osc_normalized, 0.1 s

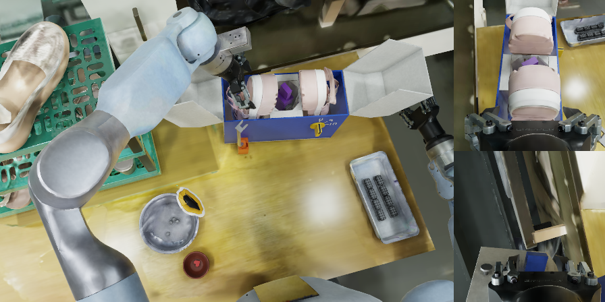R 491 -499 211, 99 7 -14, -16 26 -95, 57. L 563 -102 252, -9 -45 -89, -98 18 1, 101. Camera 170 71 1178, 26 -7 -96, -26 -97 0

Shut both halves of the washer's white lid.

[0.000, 0.000, 0.000, 0.000, 0.000, 0.000, -0.09, 0.001, 0.051, 0.096, 0.001, 0.004, -0.004, -0.93]
